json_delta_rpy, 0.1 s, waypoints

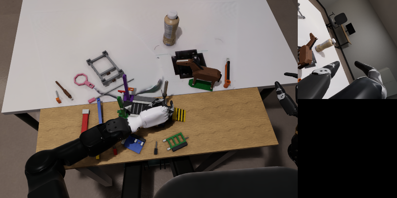R 428 -341 317, 85 52 -2, 25 -38 89, 27, tips -1 92 171, -1 139 179, -14 100 120, -32 100 120, -50 102 118. L 477 -20 118, 86 -39 -34, -34 -92 19, 44, tips -1 93 167, -6 151 175, 7 102 116, 26 106 115, 44 111 111. Camera 117 64 872, 44 -3 -90, -8 -100 0

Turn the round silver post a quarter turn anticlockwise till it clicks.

{"right": {"position": {"x": 0.0, "y": 0.4, "z": -0.2}, "rotation": {"roll": 0.1, "pitch": 0.0, "yaw": 0.2}, "grip": 0.32, "thumb": {"thumb_x": 0.0, "thumb_y": 1.4, "thumb_z": -0.5}, "index": {"index_x": 0.1, "index_y": -1.3, "index_z": -0.2}, "ring": {"ring_x": 0.0, "ring_y": 0.0, "ring_z": -0.1}}, "left": {"position": {"x": -4.3, "y": -9.3, "z": -27.2}, "rotation": {"roll": 0.5, "pitch": 0.1, "yaw": -1.9}, "grip": 0.53, "thumb": {"thumb_x": 0.0, "thumb_y": 0.4, "thumb_z": -0.1}, "index": {"index_x": 0.1, "index_y": -0.4, "index_z": 0.0}}}
